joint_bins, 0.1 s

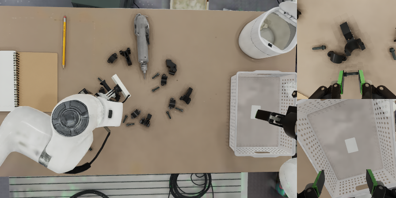R joints 2 -13 -4 -137 -1 125 18, 461 -429 127, 0 0 -100, -30 -95 0, 83. L joints -22 13 -8 -119 3 132 20, 498 120 35, -1 0 -100, -78 -63 1, 29. Camera 557 -4 803, -5 -6 -100, 0 -100 6

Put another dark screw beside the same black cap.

128 128 128 128 128 128 128 255 128 130 128 127 129 131 128 0
